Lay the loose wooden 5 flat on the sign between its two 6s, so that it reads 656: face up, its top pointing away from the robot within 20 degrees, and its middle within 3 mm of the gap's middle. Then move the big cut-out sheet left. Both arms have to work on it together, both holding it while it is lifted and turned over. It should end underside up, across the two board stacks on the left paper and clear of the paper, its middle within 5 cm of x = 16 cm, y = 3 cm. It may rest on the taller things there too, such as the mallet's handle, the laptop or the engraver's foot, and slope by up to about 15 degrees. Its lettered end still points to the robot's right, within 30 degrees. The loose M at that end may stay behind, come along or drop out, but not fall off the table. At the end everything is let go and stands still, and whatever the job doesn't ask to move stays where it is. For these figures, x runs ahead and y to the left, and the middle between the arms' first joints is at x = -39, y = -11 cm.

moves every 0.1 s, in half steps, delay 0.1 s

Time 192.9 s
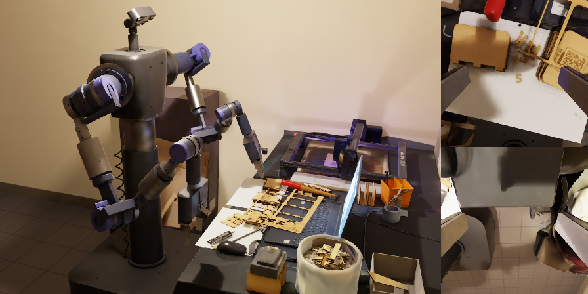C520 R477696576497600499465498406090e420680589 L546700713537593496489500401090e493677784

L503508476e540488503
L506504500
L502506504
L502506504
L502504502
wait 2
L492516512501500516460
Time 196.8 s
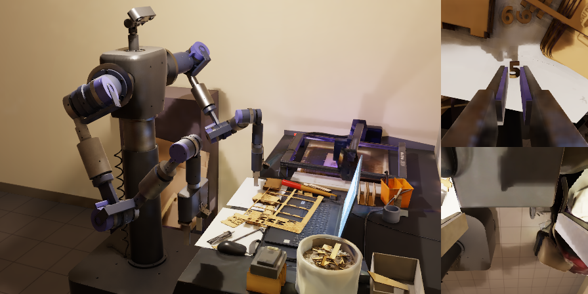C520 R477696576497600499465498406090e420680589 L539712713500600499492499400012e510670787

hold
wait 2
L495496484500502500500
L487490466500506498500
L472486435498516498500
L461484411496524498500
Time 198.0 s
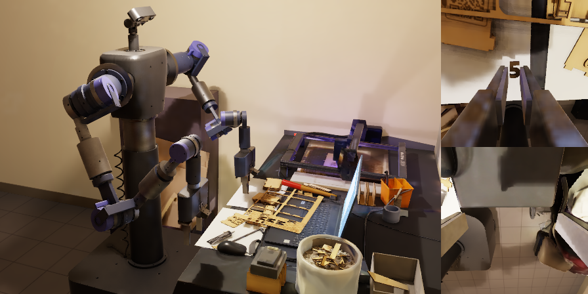C520 R477696576497600499465498406090e420680589 L525709682504600495459497409012e510656767

L449500392496530496500e488434432
L453516400498520496500e490426434
L461528411498512498500
L476534445498506500500
L495532476
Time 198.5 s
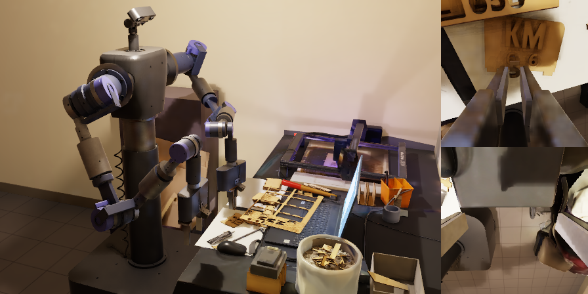C520 R477696576497600499465498406090e420680589 L511713656504599490440495420012e507638751

L500522494
L502504498
hold
hold
hold
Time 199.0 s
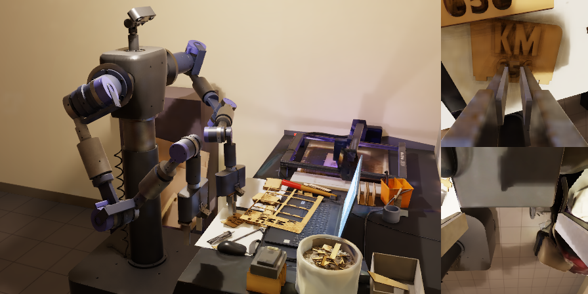C520 R477696576497600499465498406090e420680589 L511717654504599491440495420012e507634748

hold
L498508500
L498516502
L498514502
L498512500
L500508500e506486496
L500506500e508486496
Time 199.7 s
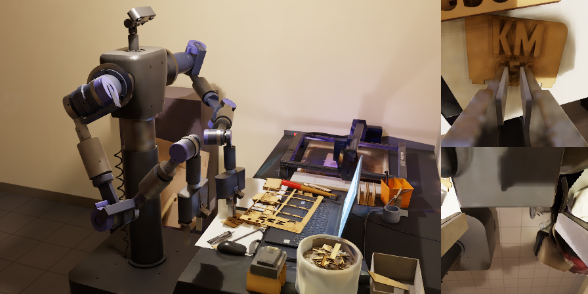C520 R477696576497600499465498406090e420680589 L511720654504599491440495420012e507634748

hold
hold
hold
hold
L500500500500500500514
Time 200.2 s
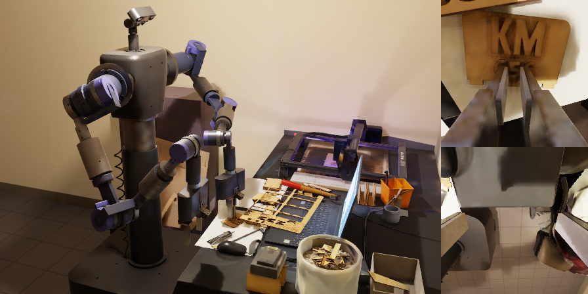C520 R477696576497600499465498406090e420680589 L511721654504599491440495420012e507633748

L500500500500500500508
hold
hold
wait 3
L502480502
L504460502
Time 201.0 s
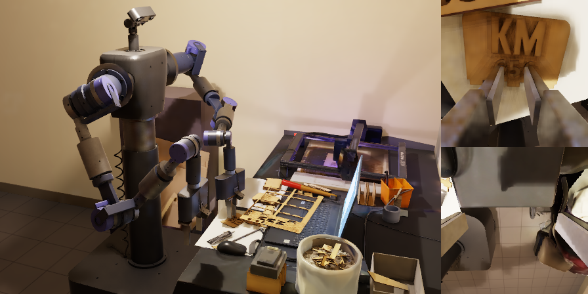C520 R477696576497600499465498406090e420680589 L511720654505599490440495420020e508632748

L508454502
L508454502
L506474502
L502494500e508486498
Le504488498
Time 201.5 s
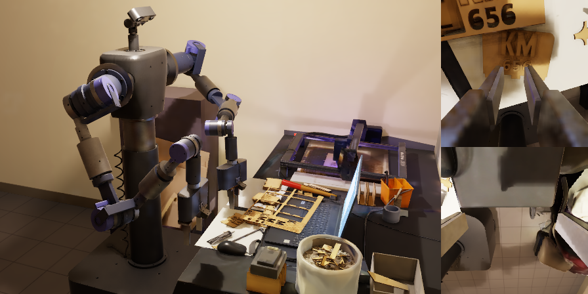C520 R477696576497600499465498406090e420680589 L512711655505599490440495420020e512629749

hold
hold
hold
R516500515502484496460 L518488511498506498506
R531500529504470492460 L533476523494514498506
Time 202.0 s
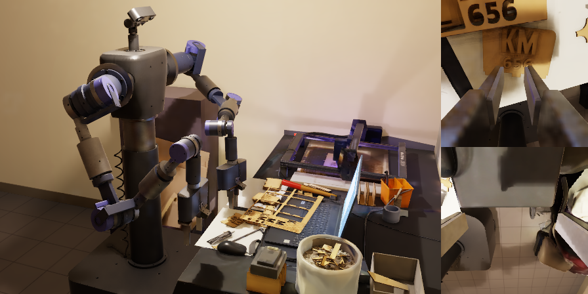C520 R477696576498600499467498406081e420680589 L512710655504599490439495421022e515628751

R545500541506446486465 L565464542486530496500
R556500552511424480481 L590456559478544493500
R554502552511420478493 L602462567474554491500
R549502548511418478500e489492472 L606470571472560491500
R545502543511416478500e491490466 L604478571470562491500
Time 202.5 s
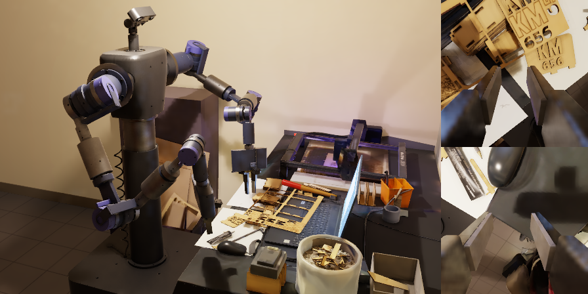C520 R490697589511599511529507405038e421679588 L532700668503596471413488453026e539631777

R541502541511416478500 L602486571468562491500
R541502541513418478500 L598494571470560491500
R541504539513418478500 L600498571470560491500e517522611
R539504539505422470500 L604504575472558493500e505522584
R539504539501426462500 L604512577472556495500
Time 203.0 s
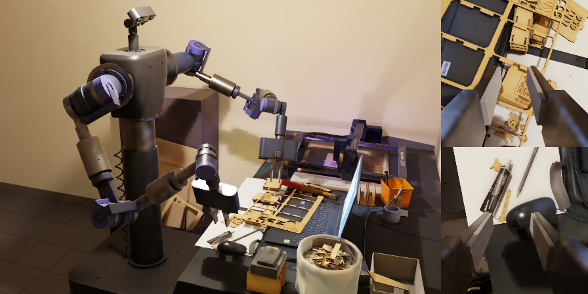C520 R503697602517593534594496465037e420677580 L562698688482583447403494523026e551635811

R539506541499430454500 L598530571478542497500
R541506541498434448500 L592546567484530497500
R539510543498432446500 L555550540494512500500
R541512545498432446500 L522548515
R542516549498434448500 L506526504
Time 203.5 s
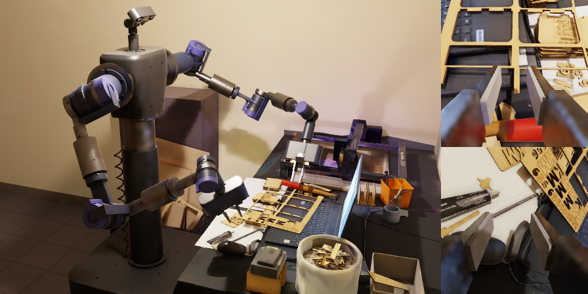C520 R514699613533581549581449530037e415677579 L581708701471577443411501545026e550638815

R544518553500434448500 L498506500e494510496
R548528564500440452500 Le496508498
R554536572499446458500
R540534559501470478500
R527530543502496496500
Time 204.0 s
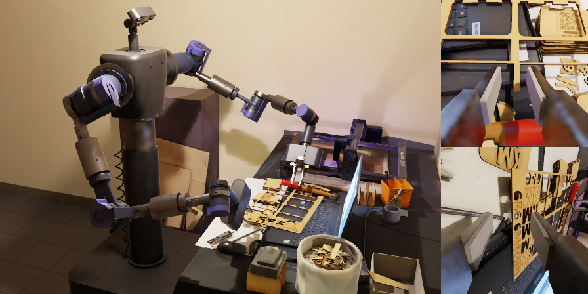C520 R526707627533569564533428561037e416679582 L581709701471577443411501545026e549640815

R513516520e506498496
R504504506e501494484
hold
hold
hold
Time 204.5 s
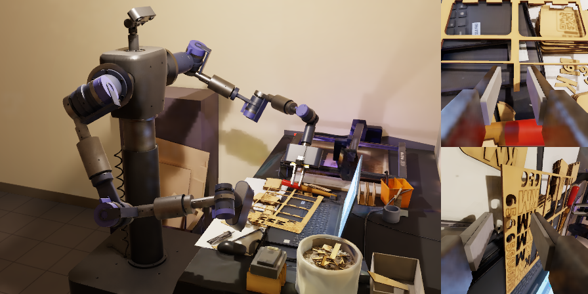C520 R528710632533568565531427561037e418679583 L581709701471577443411501545026e549640814

hold
R506512514498502502500 L500516500
R513526530 L498530500502500498500
R513528530 L496530500
R511524524e504498494 L498526500
R507514516e503494484 L498518500
R504508508 L498510498
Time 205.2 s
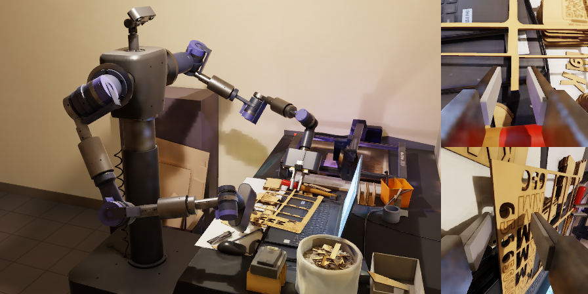C520 R531716639533569564532428561037e420679585 L580715701471577443411500545026e548641813

R502504504 L500504500500500500483
L500502500500500500483
L500502500500500500495
hold
hold
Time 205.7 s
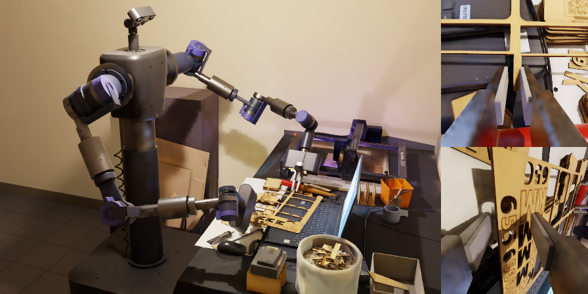C520 R531716639533569564532428561037e420679584 L580716701471577443411500545012e548642813

hold
R500500500500502500478 L498500500500500500505
R500500500500502500478
R500500500500500500491
R500500500500500500491
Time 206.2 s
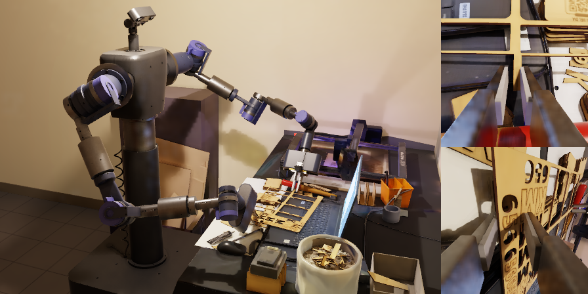C520 R532716639534569564533427560024e420679584 L580716702472578444411501546012e548642813

R500500498500500500491
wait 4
R496484502 L498484502
R494470504 L494470502498500502500
R490444506506498510490 L486448508498498514500
R486420508511498518490e539476477 L480432513499498524500
R486400510521496525490e555470482 L471418519497494536500
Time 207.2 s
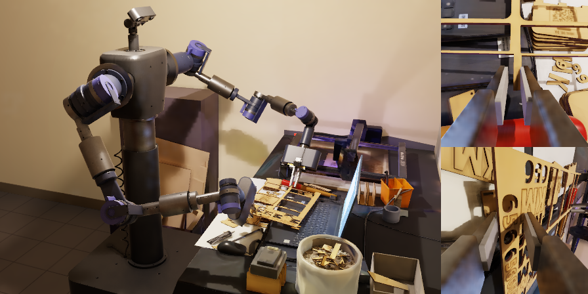C520 R529704641528568568538427557023e425676583 L577708704465575444411492544012e549641817

R484390509529494531490 L463410523494488548500
R490392512535496533490 L465418527492484554500
R496400512539500535490 L467428529490480558500
R502412512539504535490 L471440529490478558500e479542539
R506422512539506535491 L477450529490476556500e471550543
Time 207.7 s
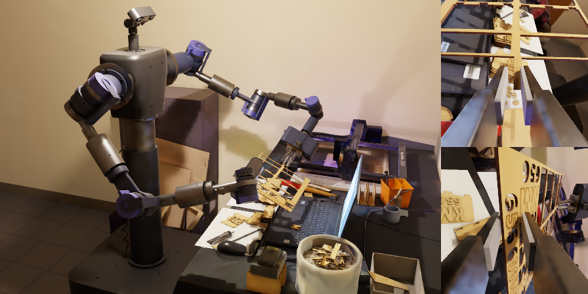C520 R527676643509547588561427532017e438670583 L568686711444546431420450532012e548643825

R510432514539510537491 L479458525490476556500
R514436514537512537492 L485462526492474556500
R518444515535516539493 L491468526496474556500
R522450515535520541494e499518544 L495474526500474556500
R528460515531524545494e491522546 L501478524504474556500
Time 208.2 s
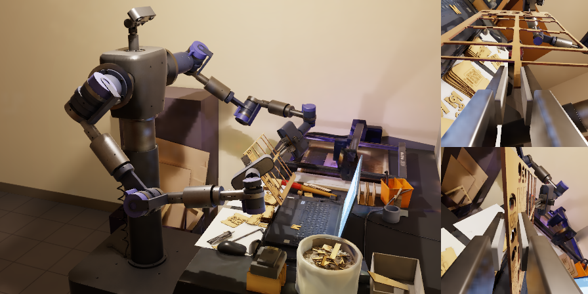C520 R530661646509519598585447502011e442670590 L563677717446515417447418520012e540654838

R529466517529526547500 L505482526506474556500
R532472515527526547491 L507488524510476556500e454532555
R536480515524524549492 L509492524514478556500e458524553
R538488515522522551494 L511496524516482555500
R540494513520518555494 L513500524520486555500
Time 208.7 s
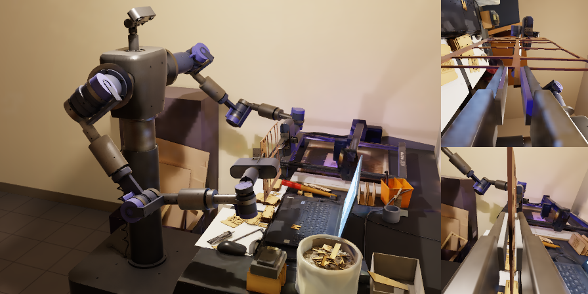C520 R540653649529502596596495471006e439675600 L565672723464499407494400504012e530660853

R542500513518514555495 L515502524522488557500
R544506515516514557496 L515504526522490555500
R544514515514514556496 L515508526524490553500
R542520513512514556496e515496524 L515510524526488553500e495480540
R538526513510514556496e515494524 L515514524528486551500e497472544
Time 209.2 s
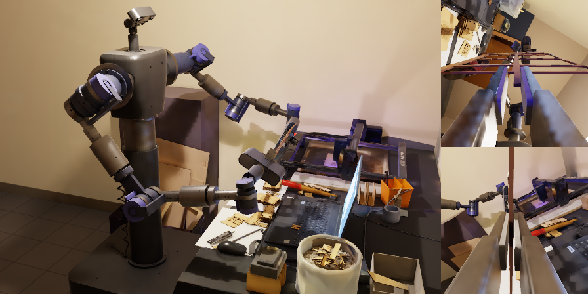C520 R551655653540506591578551463005e440676605 L570672729475504403548413485012e529655866

R536532515508514554496 L513516524531486547500
R533538517506514556507 L511518524537486545500
R529544517504512556500 L511520526539486543500
R522546515498510550500 L511522524543486533500
R515544516497510546500 L509526522549486526500
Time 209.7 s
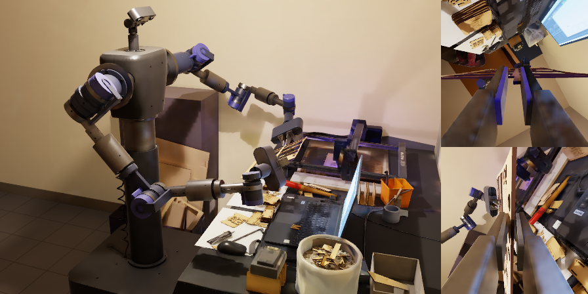C520 R560665657544523587534585460008e445673608 L573678736482527405584453471012e533641876

R511548516495508542506 L507526520551486518500e540420505
R507552516491506538500 L507530520554488514500e540432487
R506554514489506534500 L505538518556492506500
R504558514487504532500 L505542516560494500500
R502566514483502519506 L505552516558496490500
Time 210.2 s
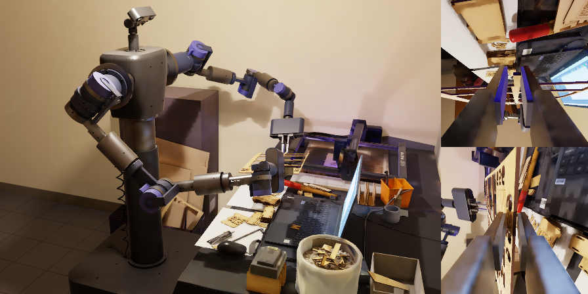C520 R562679661537545581496588453011e450670609 L573688742485569429594487468013e544622873

R500568514480502509500 L508560514557496480500
R496584514482502507500 L504576512555498478500
R496596512484502505500e491512524 L500590510553498478500
R498582508488500504505e491510524 L498576508534500485500e512538428
R498562506494500502500 L500558504518502493500e497544458
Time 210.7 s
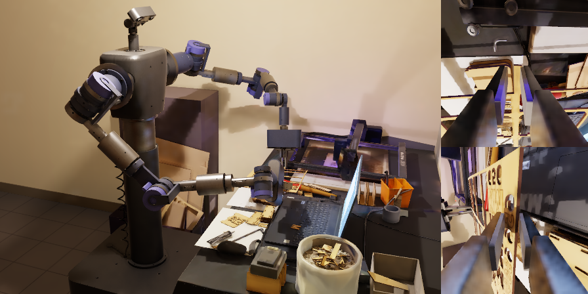C520 R562702665534561572487579440015e450670612 L574710746502597474594490467012e554619852

R498540502 L496542502510502496500
R498526502498500502500 L498526500506500498500
R500518500 L500516502
R500512500 L500510500e494520498
R500506500 L500504500e494518500
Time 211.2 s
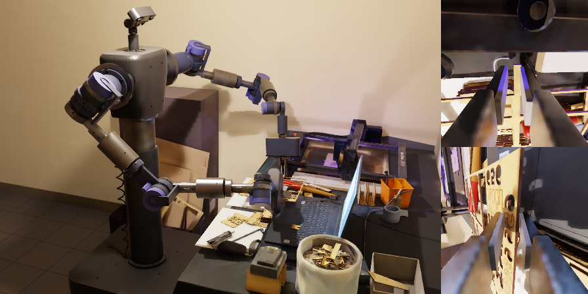C520 R562709665533562571485578439015e449671614 L574717746504598480594490467012e554624847

hold
hold
hold
R500500500498500498514 L500500500500502498514
R500498502498500500508 L500500500500502498512
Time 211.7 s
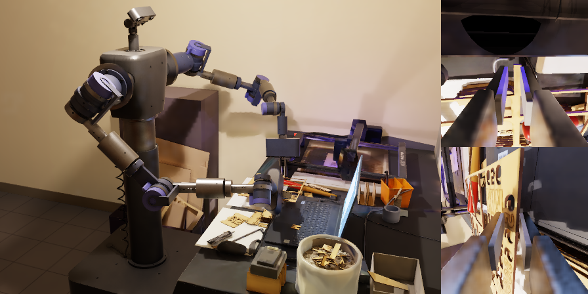C520 R562709665533563571486577438019e449671614 L574717746504598479594489466017e553626847

R492494488 L500482500
R485490472 L496464500
R479480467 L492454498e498506504
R477472463 L490450498e496510504
R479466469 L486448498
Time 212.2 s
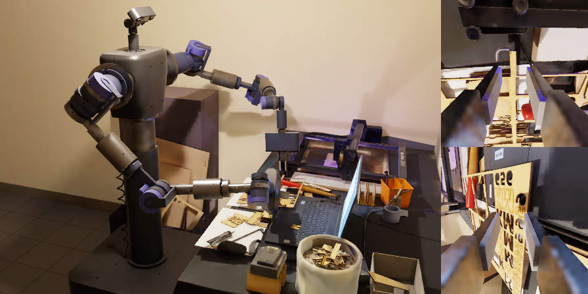C520 R558707661533564570486576437024e447673611 L573709746504598479593489466024e554626848

R481462473 L482448497
R483462479 L482454497
R484464485 L486460498e496514496
R492480494 L492478500e494520496
R498494498 L496496500
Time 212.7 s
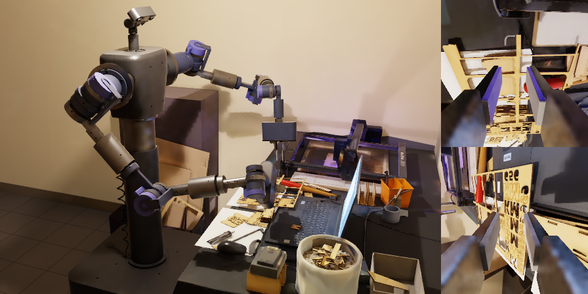C520 R553698655533564570486576437024e445673607 L569697745504598479593489466024e554625848

hold
hold
hold
hold
hold
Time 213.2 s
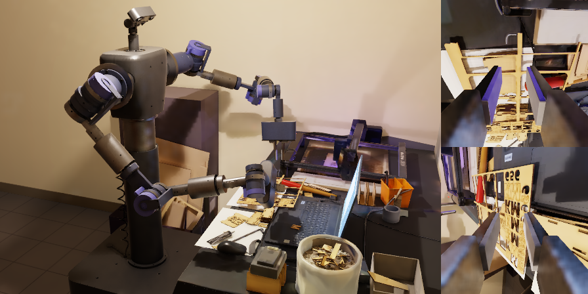C520 R553697655533564570486576437024e445673607 L568696745504598479593489466024e553626848

hold
hold
hold
hold
hold
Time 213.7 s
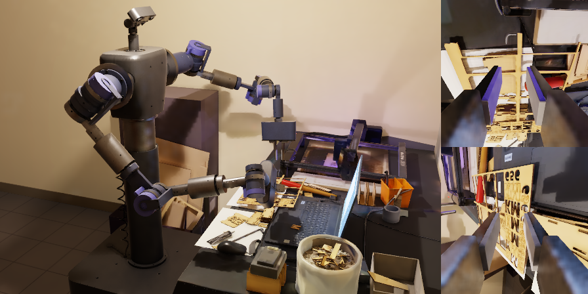C520 R553697655533564570486576437024e445673607 L568696745504598479593489466024e553626848

hold
hold
hold
hold
hold
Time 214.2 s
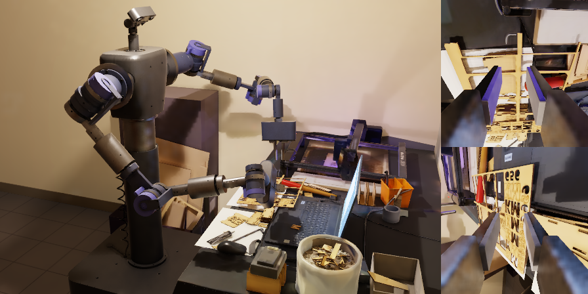C520 R553697655533564570486576437024e445673607 L568696745504598479593488466024e553626848

done
